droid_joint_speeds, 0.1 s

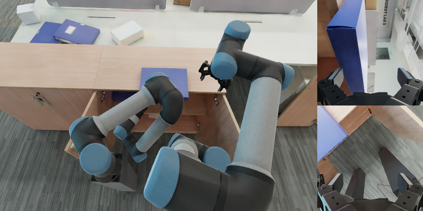R joints -203 -116 117 -89 -89 17, 329 -241 741, -3 3 -100, -64 -77 0, 85. L joints -235 -7 136 -309 -67 -90, 418 54 462, 85 -53 0, 0 0 100, 85. Camera -150 2 1402, 48 -1 -88, 2 -100 2

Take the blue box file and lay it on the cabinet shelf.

[0.00, 0.00, 0.00, 0.00, 0.00, 0.00, 0.00, 0.06, 0.11, -0.14, 0.03, -0.06, 0.00, 0.00]
